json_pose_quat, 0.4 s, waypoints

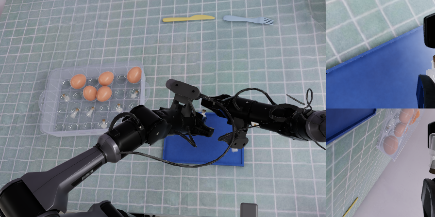R 296 72 124, 39 86 -33, -23 43 87, 0. L 256 91 111, 36 -38 -85, -47 -86 19, 14. Camera -30 7 863, 38 21 -90, 6 -98 -21
{"right": {"position": [0.296, 0.072, 0.124], "rotation": [0.230, 0.011, 0.815, 0.532], "gripper": 0.000}, "left": {"position": [0.256, 0.091, 0.111], "rotation": [0.153, 0.938, -0.214, 0.227], "gripper": 0.014}}

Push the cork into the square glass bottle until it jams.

{"right": {"position": [0.280, 0.077, 0.116], "rotation": [0.221, 0.006, 0.816, 0.534]}, "left": {"position": [0.262, 0.088, 0.114], "rotation": [0.153, 0.938, -0.213, 0.228], "gripper": 0.008}}
